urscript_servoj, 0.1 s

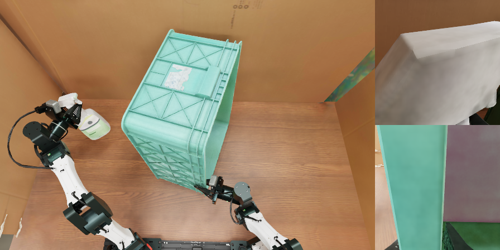R joints 25 71 18 45 -48 -5, 236 -5 198, 30 95 -8, 95 -30 0, 17. L joints 40 111 102 9 62 -12, 490 472 399, 93 -37 0, -36 -91 21, 39. Camera 19 12 1178, 44 3 -90, 3 -100 -2
servoj([0.4341, 1.2360, 0.3204, 0.7904, -0.8311, -0.0915]) # right
rq_move(208) # right
servoj([0.7001, 1.9316, 1.7780, 0.1521, 1.0814, -0.2078]) # left
rq_move(150) # left

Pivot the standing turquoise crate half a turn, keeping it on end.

servoj([0.2645, 1.2406, 0.3122, 0.7054, -1.0761, -0.1479]) # right
rq_move(215) # right
rq_move(255) # left
